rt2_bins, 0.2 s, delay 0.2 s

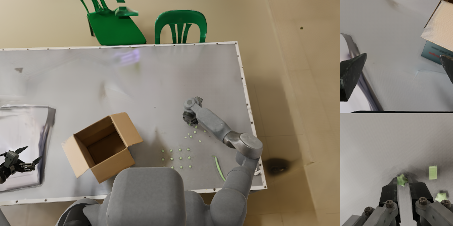R 545 -180 13, 7 -4 -100, -46 -89 0, 15. L 305 582 274, 71 -38 -59, -49 -87 -3, 88. Camera -1 -36 1453, 39 -1 -92, 0 -100 1

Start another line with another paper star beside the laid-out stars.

0 104 122 133 130 128 134 216 128 128 128 128 128 128 0
